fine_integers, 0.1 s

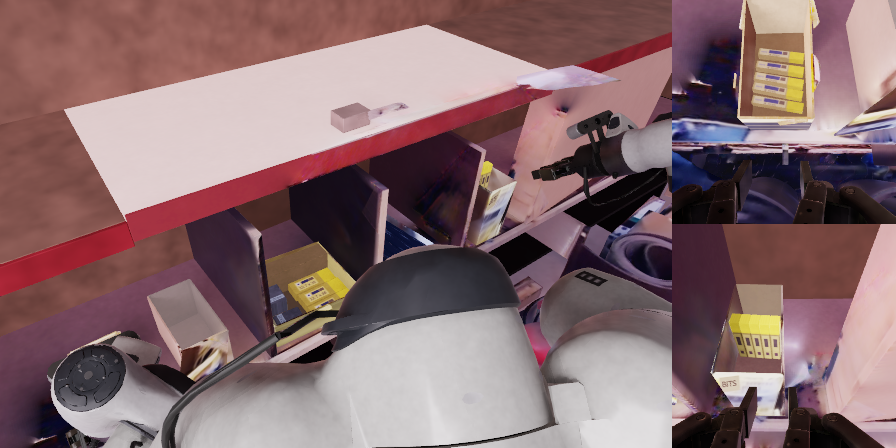R 453 -299 241, 77 -4 -64, -5 -100 0, 29. L 503 715 126, 43 -2 -90, -5 -100 0, 44. Camera -31 690 875, 62 -47 -63, -61 -80 0
45330,-29916,24111,28183,-729,13301,2926,50312,71452,12596,30541,-698,6958,4403

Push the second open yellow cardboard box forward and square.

done
